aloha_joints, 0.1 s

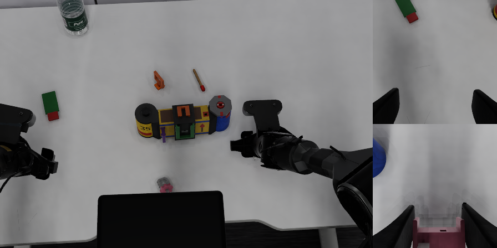R joints 35 99 -40 -53 22 81, 310 -169 36, 50 0 -86, -1 -100 0, 43. L joints 7 59 -39 -15 50 29, 237 287 174, 45 -14 -88, -28 -96 1, 67. Camera -193 17 1144, 45 -2 -89, -5 -100 0
[0.114, 1.031, -0.686, -0.261, 0.874, 0.505, 0.67, 0.618, 1.726, -0.691, -0.924, 0.375, 1.421, 0.43]

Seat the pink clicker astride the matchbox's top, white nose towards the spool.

[0.114, 1.031, -0.686, -0.261, 0.874, 0.505, 0.68, 0.623, 1.694, -0.711, -0.850, 0.425, 1.341, 0.32]
